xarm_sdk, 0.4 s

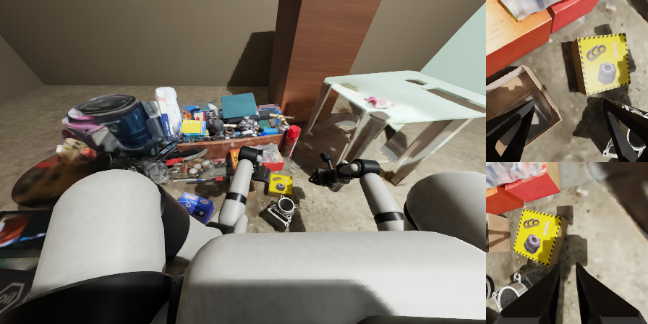R 501 -278 135, 45 33 -83, 9 -94 -33, 19. L 528 -26 123, 28 -36 -89, -38 -89 25, 88. Base. Camera 63 62 726, 69 -2 -73, -2 -100 1
right.set_servo_cartesian([501.2, -277.6, 135.1, -158.2, -27.0, -4.8])
right.set_gripper_position(182)
left.set_servo_cartesian([527.8, -26.0, 122.6, 164.5, -22.6, -17.0])
left.set_gripper_position(835)
base.move(0.0, 0.0, 0.0)

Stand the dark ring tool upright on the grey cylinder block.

right.set_servo_cartesian([471.3, -306.4, 156.9, -159.7, -30.9, 0.7])
right.set_gripper_position(183)
left.set_servo_cartesian([484.0, 2.1, 123.8, 169.7, -20.6, -23.9])
left.set_gripper_position(850)
